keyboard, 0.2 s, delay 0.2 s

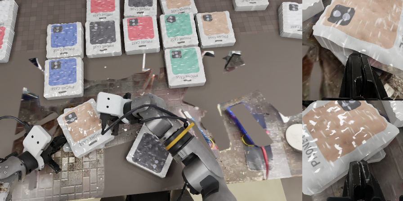R -129 641 204, -74 67 6, 7 0 100, 0. L -231 643 147, 51 58 64, 78 0 -62, 0. Camera 680, 0 93 37, 100 0 0

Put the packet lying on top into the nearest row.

R> r2 L> r2 j1
